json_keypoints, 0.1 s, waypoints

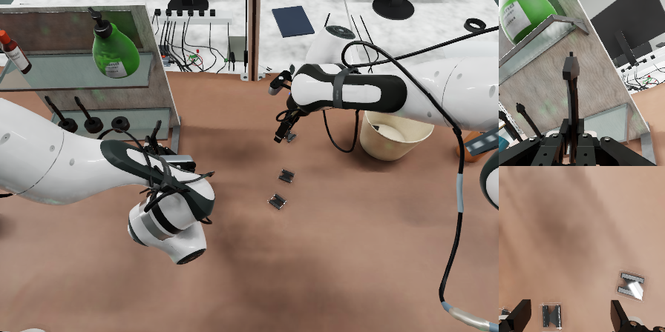R 612 -96 120, -5 27 -96, 86 -48 -18, 88. L 519 277 193, 91 42 -3, 35 -79 -50, 12. Camera 14 2 887, 53 0 -85, 2 -100 1
{"right": {"points": [617.8, -128.5, 235.0, 565.8, -69.9, 129.3, 658.4, -121.9, 110.0]}, "left": {"points": [410.5, 227.3, 196.8, 525.1, 264.6, 185.3, 513.8, 290.2, 201.5]}}

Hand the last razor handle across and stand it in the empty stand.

{"right": {"points": [652.2, -132.5, 205.2, 615.9, -74.7, 92.9, 702.7, -136.9, 83.9]}, "left": {"points": [435.1, 284.2, 213.2, 544.3, 333.7, 201.6, 535.3, 350.8, 207.4]}}
